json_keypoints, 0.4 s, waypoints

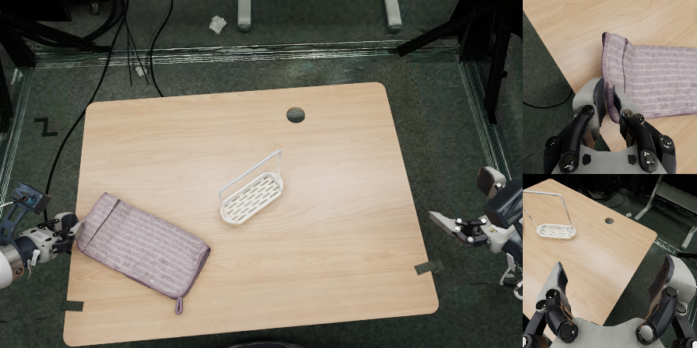R 391 -351 266, 82 51 -28, 55 -83 11, 108. L 455 359 69, 58 -51 -63, -51 -83 21, 8. Camera 174 -8 906, 40 -4 -92, -9 -100 0
{"right": {"points": [293.0, -411.8, 300.1, 355.7, -298.5, 258.9, 426.0, -403.9, 273.5]}, "left": {"points": [384.8, 420.9, 144.7, 447.6, 347.4, 72.1, 462.0, 371.0, 66.2]}}

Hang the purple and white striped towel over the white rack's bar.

{"right": {"points": [327.0, -353.3, 306.6, 376.6, -239.0, 257.7, 455.2, -324.8, 281.0]}, "left": {"points": [386.8, 400.8, 190.1, 448.0, 329.6, 114.7, 460.1, 345.4, 112.3]}}
